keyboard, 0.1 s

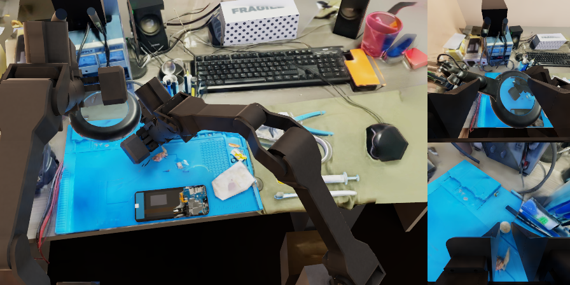R -157 839 644, -44 80 41, 68 0 73, 17. L -244 557 538, -10 66 74, 99 -2 14, 86. Camera 859, 0 80 60, 100 0 0

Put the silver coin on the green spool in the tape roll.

R> d2 r5 s1 x17
